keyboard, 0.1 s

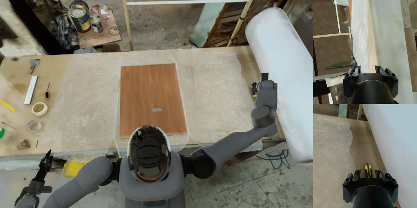R 755 1101 797, 30 72 63, 95 -26 -16, 46. L -681 1171 295, 3 23 97, -11 97 -22, 45. Camera 1209, 0 87 49, 100 0 0

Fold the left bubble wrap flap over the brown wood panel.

R> x1 L> a5 r4 w1 i1 e1 j4 x1
